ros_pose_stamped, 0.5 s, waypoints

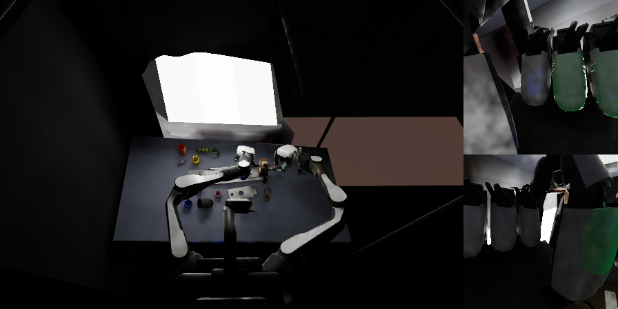R 514 -236 94, -29 65 -70, -93 -37 4, 14, tips 30 93 68, 32 53 72, 19 75 5, 35 73 -7, 50 72 -24. L 518 -68 89, 3 -49 -87, 100 7 -1, 18, tips 39 -99 65, 37 -56 68, 19 -76 8, 34 -74 -5, 46 -74 -24. Camera -182 24 1294, 54 -1 -84, 0 -100 1
right_pose: {position: {x: 0.5145, y: -0.2364, z: 0.0944}, orientation: {x: -0.759, y: 0.525, z: 0.330, w: 0.201}}
right_gripper: {position: 0.0142}
right_thumb: {thumb_x: 0.0299, thumb_y: 0.0934, thumb_z: 0.0683}
right_index: {index_x: 0.0317, index_y: 0.0531, index_z: 0.0719}
right_middle: {middle_x: 0.0192, middle_y: 0.0753, middle_z: 0.0049}
right_ring: {ring_x: 0.0353, ring_y: 0.0730, ring_z: -0.0072}
right_little: {little_x: 0.0497, little_y: 0.0721, little_z: -0.0241}
left_pose: {position: {x: 0.5183, y: -0.0678, z: 0.0888}, orientation: {x: 0.659, y: 0.709, z: -0.174, w: 0.181}}
left_gripper: {position: 0.0178}
left_thumb: {thumb_x: 0.0387, thumb_y: -0.0992, thumb_z: 0.0650}
left_index: {index_x: 0.0374, index_y: -0.0555, index_z: 0.0676}
left_middle: {middle_x: 0.0191, middle_y: -0.0759, middle_z: 0.0080}
left_ring: {ring_x: 0.0341, ring_y: -0.0735, ring_z: -0.0054}
left_little: {little_x: 0.0459, little_y: -0.0737, little_z: -0.0241}

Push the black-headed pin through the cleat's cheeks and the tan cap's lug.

right_pose: {position: {x: 0.5032, y: -0.2085, z: 0.0887}, orientation: {x: -0.787, y: 0.447, z: 0.376, w: 0.197}}
right_gripper: {position: 0.0000}
right_thumb: {thumb_x: 0.0301, thumb_y: 0.0939, thumb_z: 0.0683}
right_index: {index_x: 0.0317, index_y: 0.0529, index_z: 0.0720}
left_pose: {position: {x: 0.5183, y: -0.0677, z: 0.0887}, orientation: {x: 0.659, y: 0.709, z: -0.174, w: 0.181}}
left_gripper: {position: 0.0000}
left_thumb: {thumb_x: 0.0392, thumb_y: -0.0993, thumb_z: 0.0646}
left_index: {index_x: 0.0374, index_y: -0.0554, index_z: 0.0676}
